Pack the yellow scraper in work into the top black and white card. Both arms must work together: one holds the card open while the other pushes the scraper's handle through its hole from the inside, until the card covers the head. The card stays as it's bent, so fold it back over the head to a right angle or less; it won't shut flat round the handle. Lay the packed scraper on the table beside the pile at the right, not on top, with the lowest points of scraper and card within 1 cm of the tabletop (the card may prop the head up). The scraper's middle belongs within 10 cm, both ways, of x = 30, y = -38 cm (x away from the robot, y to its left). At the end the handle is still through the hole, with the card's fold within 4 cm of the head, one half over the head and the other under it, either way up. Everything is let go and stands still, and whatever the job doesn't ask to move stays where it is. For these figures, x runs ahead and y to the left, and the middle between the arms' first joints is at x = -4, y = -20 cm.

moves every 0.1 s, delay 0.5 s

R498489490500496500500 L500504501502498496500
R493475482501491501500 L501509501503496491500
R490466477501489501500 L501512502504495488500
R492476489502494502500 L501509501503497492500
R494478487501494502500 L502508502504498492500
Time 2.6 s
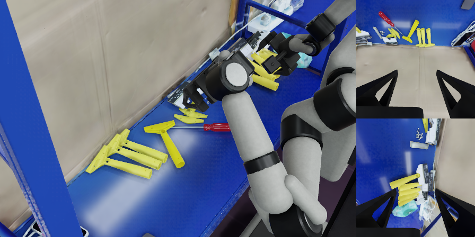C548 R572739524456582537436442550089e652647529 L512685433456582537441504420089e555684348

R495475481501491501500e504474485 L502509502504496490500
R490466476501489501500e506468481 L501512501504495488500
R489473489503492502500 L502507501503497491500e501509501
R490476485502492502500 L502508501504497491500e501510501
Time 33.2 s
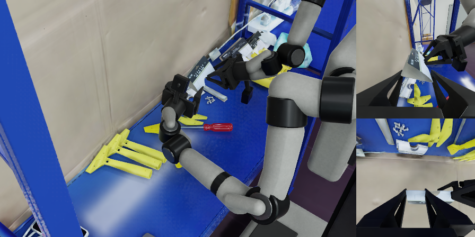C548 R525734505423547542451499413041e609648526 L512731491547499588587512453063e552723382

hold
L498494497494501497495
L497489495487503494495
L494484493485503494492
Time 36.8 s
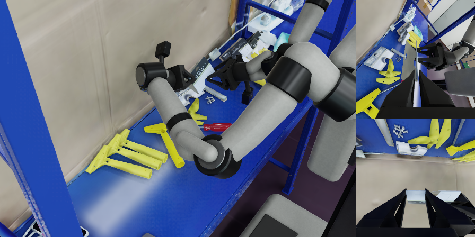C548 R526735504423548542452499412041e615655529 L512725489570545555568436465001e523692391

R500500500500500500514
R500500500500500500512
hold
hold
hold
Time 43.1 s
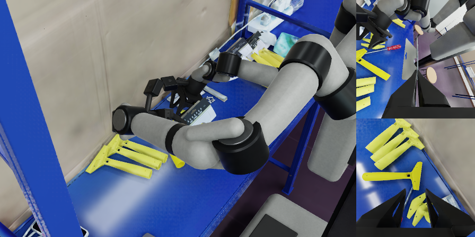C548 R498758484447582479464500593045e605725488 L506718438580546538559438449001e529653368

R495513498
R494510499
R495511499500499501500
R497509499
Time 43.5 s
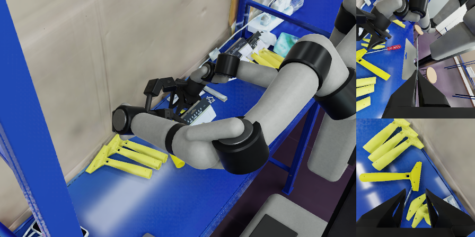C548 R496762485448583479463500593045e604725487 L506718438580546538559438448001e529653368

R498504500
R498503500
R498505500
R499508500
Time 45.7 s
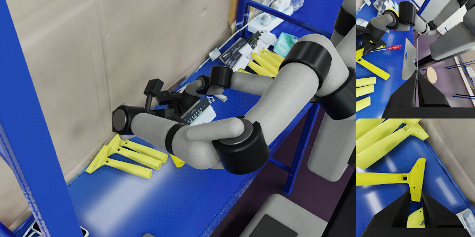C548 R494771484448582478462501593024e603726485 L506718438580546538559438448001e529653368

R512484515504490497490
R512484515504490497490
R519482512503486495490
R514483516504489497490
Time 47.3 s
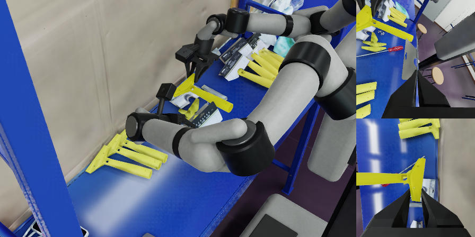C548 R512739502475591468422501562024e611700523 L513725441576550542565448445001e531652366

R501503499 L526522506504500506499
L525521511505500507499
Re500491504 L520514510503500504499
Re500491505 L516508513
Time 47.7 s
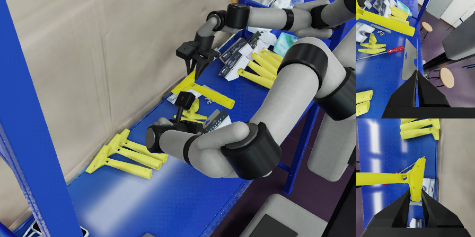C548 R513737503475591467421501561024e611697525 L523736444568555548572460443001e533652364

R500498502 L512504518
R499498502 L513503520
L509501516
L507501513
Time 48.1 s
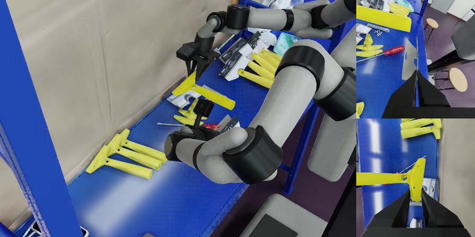C548 R513738502476591467421502561024e611696525 L532744446563558551575469442001e533654363

L506500511
L505500509
L503499507
L503499507
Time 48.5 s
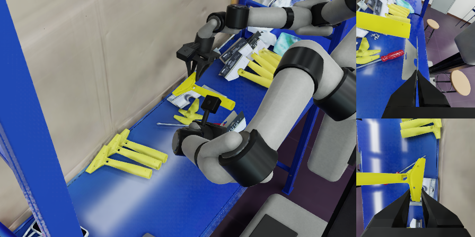C548 R513738502476592467421501561024e611695526 L536746453563558552575470442001e532658364

L503499507
L503499507
L502499506
Re500495502 L502499504
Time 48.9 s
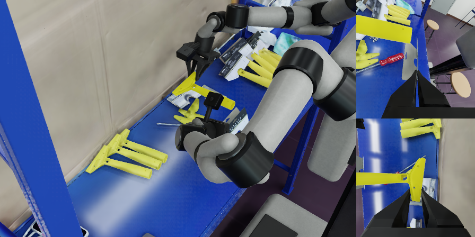C548 R513738502476592467421501561024e611695526 L537746456564558551575469442001e531660365

Re500495502 L501499503
hold
hold
R501501498
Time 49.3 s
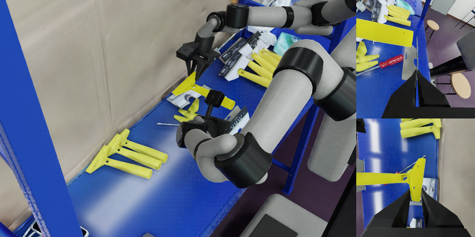C548 R513738503476591467421501561024e611694526 L538746458564558551575469442001e530661366

R501501498
R501501498
hold
Re500486506
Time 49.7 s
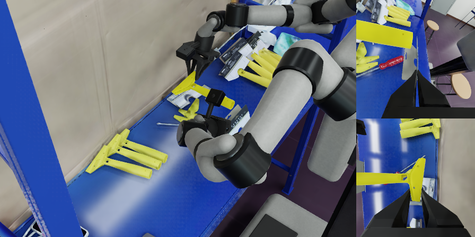C548 R513737503476591467421501561024e611693527 L539746459564557551575469442001e530661366

Re499472510
R499497504e497464511
R497495506e496460509
R499499503e495458507
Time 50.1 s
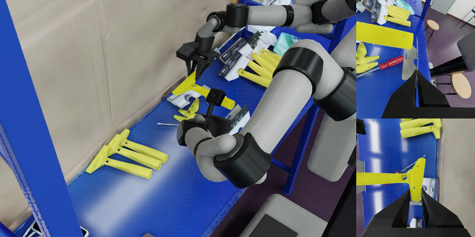C548 R513738503476592467421501561024e611692527 L539746459564558551575469442001e530661366

R500500505e495455505
R499498508502502501490e494452502
R498496507501502501490e492450499
R499498506e491450495
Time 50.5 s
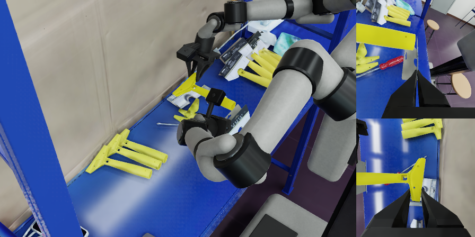C548 R513738501477591466420502560024e610683529 L539746459564558551575469442001e530661366

R499498506501503501490e489449492
R499497506501503501490e488449488
R496495504e486451484
R496495507501503502490e485454480
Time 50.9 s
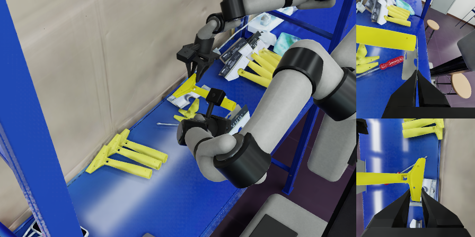C548 R513738501478592467419502559024e607670530 L539746459564558551575469442001e530661366

R499498509501503502490e485456477
R498497511501503501490e484458474
R496495512502503502490e483461471
R495493511502503503490e482463468
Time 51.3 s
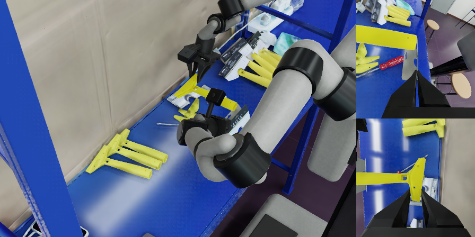C548 R514738501478592466419502559024e604656527 L539746459564558551575469442001e530661366

R497495511502503502490e481467465
R495495514503503502490e480470462
R494493513503502503490e480474460
R494493511502502503490
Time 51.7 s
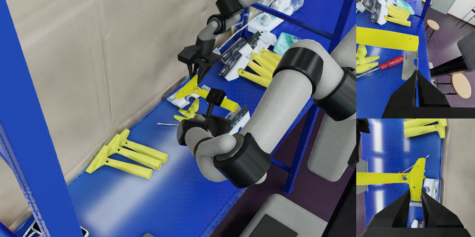C548 R514739501478591466420503560024e598645520 L539746459564558551575469442001e530661366

R494493512502502502490
R496496512502502502490e493491484
R500499508e494492486
R500499503
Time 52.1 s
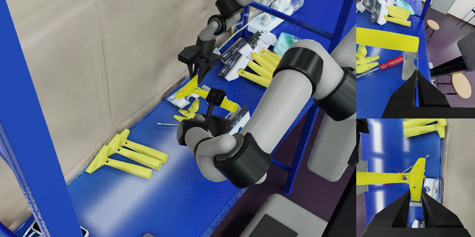C548 R514739500478591466420503560024e594637512 L539746459564558551575469442001e530661366

R499499503
R501500505
R502501503
hold
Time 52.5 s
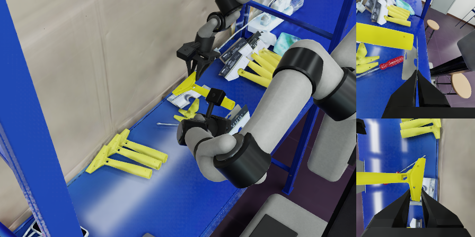C548 R514738503476592468421501561024e591634508 L539746459564558551575469442001e530661366

hold
hold
hold
hold
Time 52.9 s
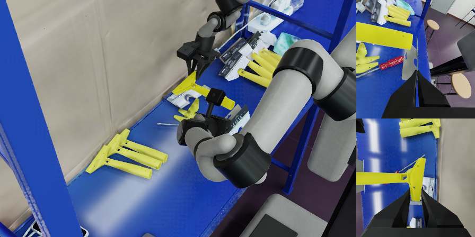C548 R513738503476592468421500561024e591633506 L539746459564558551575469442001e530661366

hold
R500502500 L499493503
R500504500 L497487506
R500506500 L499482505
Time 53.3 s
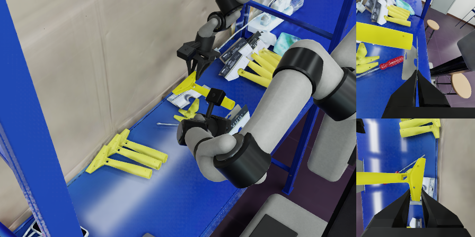C548 R513738503476592468421500561024e591633506 L539746459564558551575469442001e530661366

R501507500e502509510 L502482501
R502509499e503510512 L506483496
R503509498 L505485493
R505510500 L506484493
R503509499 L505483494
R502509499 L500484498
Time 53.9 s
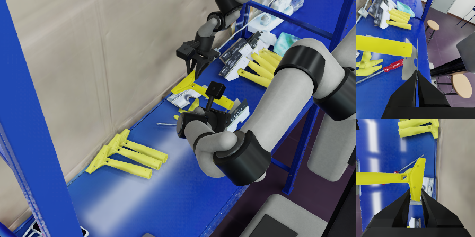C548 R512738504475592469420498560024e590634506 L539740462563558551575471441001e530659366

R502509499 L496485501
R502508500e502508508 L492487504
R501508499e502509508 L489487507
R502508498 L486490510
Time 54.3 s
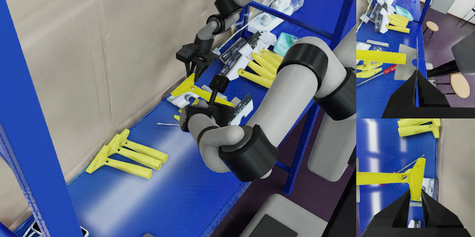C548 R512740503475591468421499561024e591636508 L540734461563558551575471441001e532654365

R505509500 L486494510
R503507500 L490497507
R502505500 L498503502
R502503499 L502508498
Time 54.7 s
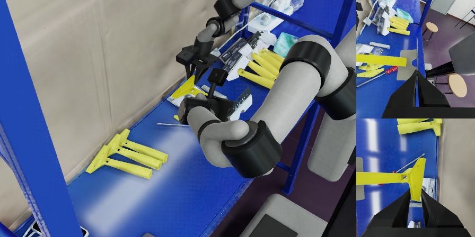C548 R512742503475592469420499560024e590638509 L538729462563559551575470441001e533651365

R502502500 L502510497
R502502500 L501509496
R502502500 L500509498
R501502499 L499509499
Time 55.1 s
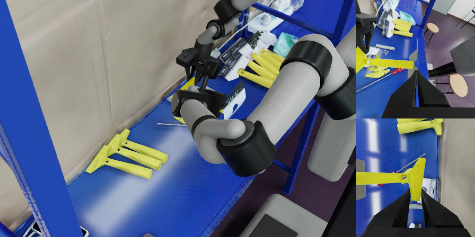C548 R512744503475591468421499561024e590639510 L534727465563559551575471441001e531653366

L499510499
L500509499
L500507499
L500505499
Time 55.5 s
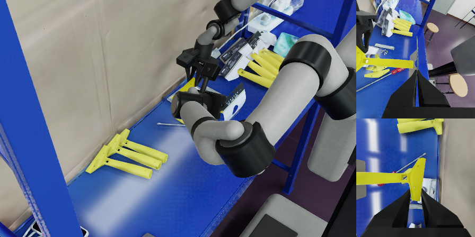C548 R512744503475591468421499561024e590640511 L534728465563559551575470441001e530654366

L500504499
L500504498
L500503498
L500503498
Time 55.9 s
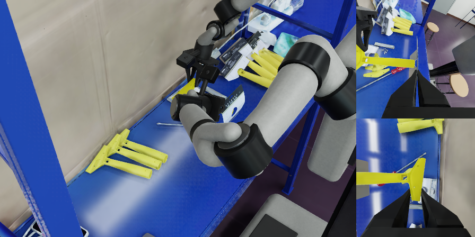C548 R513745503475591468421500561024e590640511 L534731465563559551575470441001e530655367

L500503498
L500502499
hold
hold
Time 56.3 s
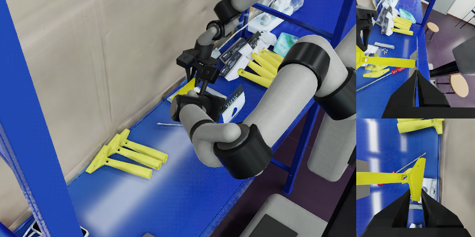C548 R513745503475591468421500561024e590640511 L534731465563558551575470441001e530656367

hold
R503499500
R506498500
R505498500
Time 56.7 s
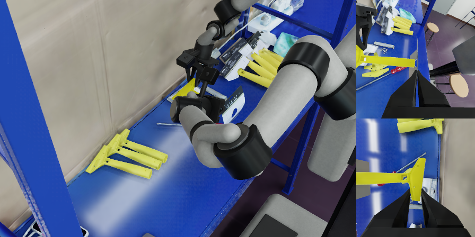C548 R513745503475591468421500561024e591640511 L534732465563558551575470441001e530656367

R504498499
R504497498
R504498499
R506499498
R507499496
R505499498
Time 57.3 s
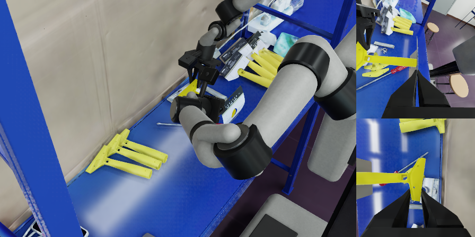C548 R514745502475591467421501561024e591639511 L534732465563558551575470441001e530656367

R502499501e504500504
R501499502e503501504
hold
hold
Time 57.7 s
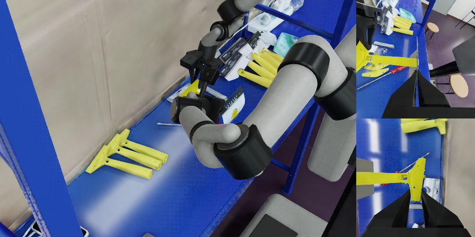C548 R516745500475591467421500561024e592638512 L534732465563558551575470441001e530656367

hold
R510500493
R518500486
R522499484
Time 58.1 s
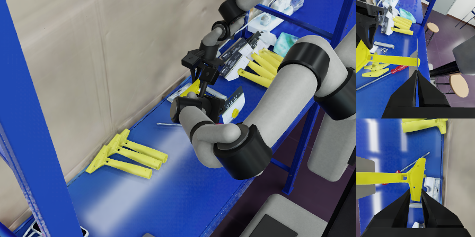C548 R516744501475592468421500561024e594638513 L534732465563558551575470441001e530656367

R519496488
R519496488
R517497489
R513498493
R508498498e508499506 L500499501504500506499
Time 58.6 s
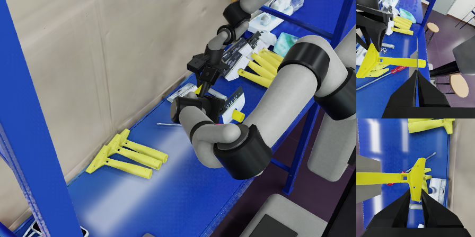C548 R522745496476591467420501561024e595636513 L534732465563558551575470441001e530656367

R507499500e508501507 L500499502508500512499
R504498501 L502499502510500514499
R506500498 L501501501510500514499
R506501498 L500502501509500514499
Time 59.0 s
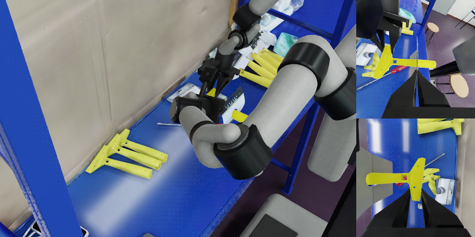C548 R529744490475591467420500561024e599633514 L534732465563558551575470441001e530655367

R506500499 L501502501509500514499
R507500500 L502501501510500513499
R508501500 L502502501510500513499
R504500501e505502505 L502502500505500508499
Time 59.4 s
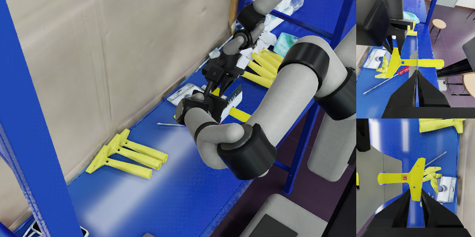C548 R531744490475591468421500561024e601633515 L533731467553561558579490439001e531654365

R503499501e506502506 L503502500505500508499
R503499500 L501501502508500512499
R504501498 L503502500506501507499
L502501499
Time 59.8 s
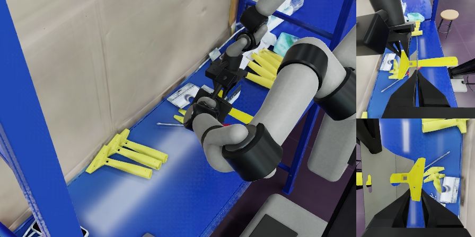C548 R534744489476591467421501561024e602633515 L533732468540562567578514440001e533652363

hold
hold
hold
R509500512502499499490 L510501511500499501499
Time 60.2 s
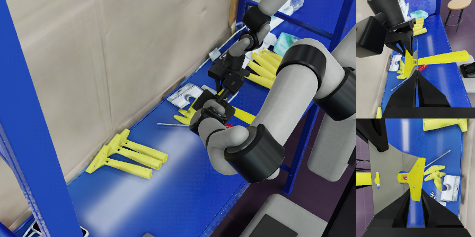C548 R535744489475591468421500561024e603633517 L533733468532561573575530442001e534652363

R517500524505498498490 L519502523500498501499
R518500526505499498490 L522500525501498500499
R517498526505498499490 L521500525502498500499
R519497526505497498490 L522500528502497501499
R518498524504498498490e518497506 L520500525
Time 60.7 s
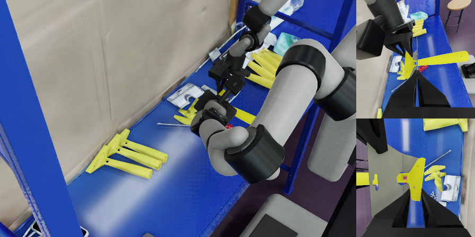C548 R535744489475592468421500561024e604633517 L533733469531561573575532442001e534653363

R517498525504498498490e520499508 L520500525501498500499e490516519
R518498526504499498490 L522501527501497501499e489517524
R517499523503499498490 L518498526
R517499523504498499490 L516499527501498502499
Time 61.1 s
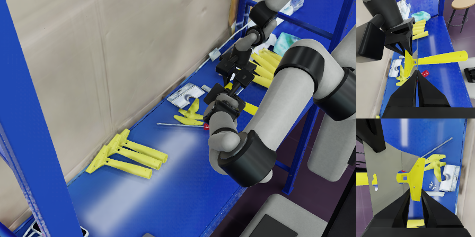C548 R544745500479594475419497559024e609630518 L542734479527561575577533445001e531660366

R517499526506497499490 L519503528501497502499
R514500522505499498490e516501506 L518501522
R511504517504498498490e513507508 L515507518501498500499e495514523
R511510515504498498490 L514514518500497501499e496517526
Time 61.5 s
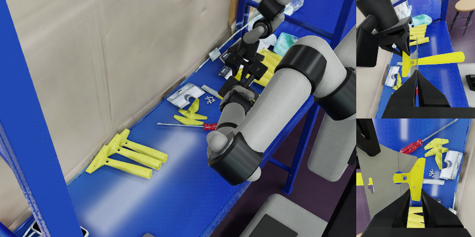C548 R550744509481596480418496557024e615629519 L550735487526560576578533447001e528668372

R511520511505497497490 L513521515500497501499
R505523508507498497490 L508524510501496501499
R502527506508497497490 L507531503500496501499
R501527500506496497490e489522509 L506529502500497501499
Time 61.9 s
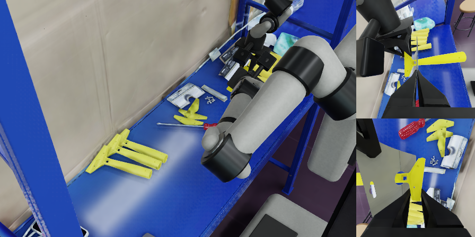C548 R555744519483598487416492553024e619629520 L556736497521559578580536451001e525678381

R501518501504498498490e497519509 L504518502
R503515499 L503513500
R504514498 L503511500
R503515498 L503511500e507513497
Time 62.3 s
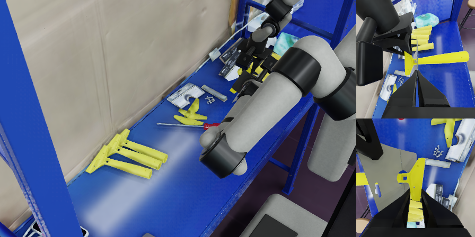C548 R559752522487599494414492551024e618632522 L560744501517558579581538455001e525685387

R503513500 L502507501e507513496
R503512499e502513506 L502507500
R502510497e503512506 L502505500
R504511496 L501504500
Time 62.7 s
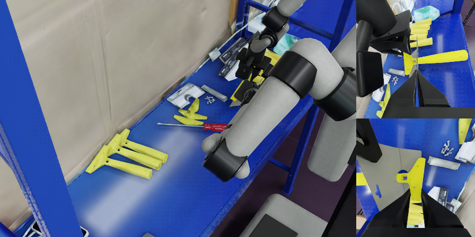C548 R560759522489599498413491548024e616639525 L561752501515559579582538456001e527690389

R505510496 L502504500
R506511496 L502504501
R506512496 L502505501e505509497
R506510496 L502504501e505509497
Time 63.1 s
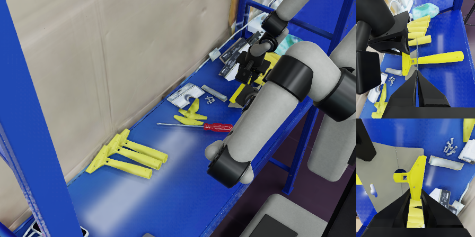C548 R559762523487599500413489547024e615642526 L562755500514559579582538457001e529694388

R505508494 L502503500
R505506494 L502502499
R505506494 L501502499
R504506494 L501501500
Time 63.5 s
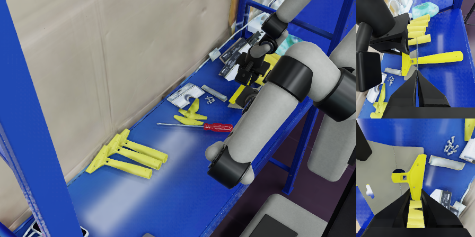C548 R559764524487599500413488548023e616644527 L562756500514558580582539457001e529695387

R504506494
R504506494
R504505494
R504505494
R504505494
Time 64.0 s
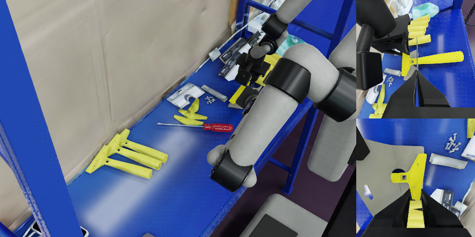C548 R560765524487599500413489549023e616645527 L563757501515558580582538457001e530697387

R504505494
R504505494
R504505494
R504505494
R504505494
R504505494
R504505494
R502502497499500499514
R500499500500500500500
R500499500500500500512
R499498501
R499498501
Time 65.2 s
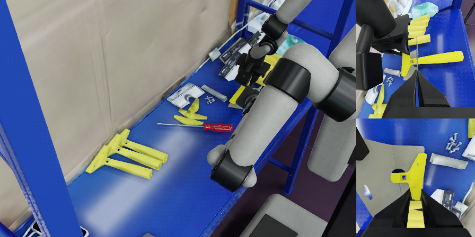C548 R560765524487599500413489549023e616645527 L563757501515559580582538457001e530697387

R499498501
R499498501
R497487503
R495476505
